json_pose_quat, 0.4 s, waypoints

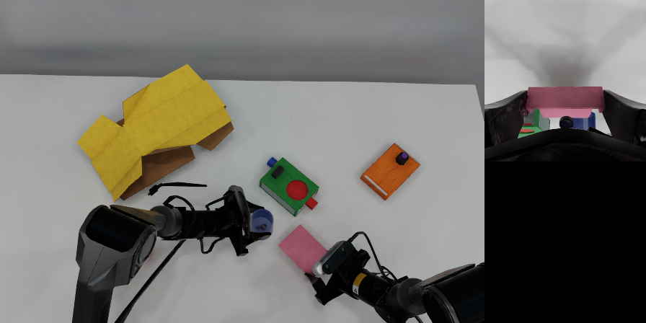R 243 -142 54, 46 44 -77, -69 72 0, 74. L 337 -4 59, 20 -84 -51, 97 24 -2, 55. Camera 37 43 1065, 41 0 -91, 2 -100 1
{"right": {"position": [0.243, -0.142, 0.054], "rotation": [0.312, -0.350, 0.874, 0.127], "gripper": 0.074}, "left": {"position": [0.337, -0.004, 0.059], "rotation": [0.384, 0.530, 0.689, -0.310], "gripper": 0.055}}

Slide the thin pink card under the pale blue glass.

{"right": {"position": [0.230, -0.111, 0.041], "rotation": [0.305, -0.341, 0.880, 0.127], "gripper": 0.033}, "left": {"position": [0.336, -0.005, 0.052], "rotation": [0.388, 0.535, 0.682, -0.312], "gripper": 0.013}}
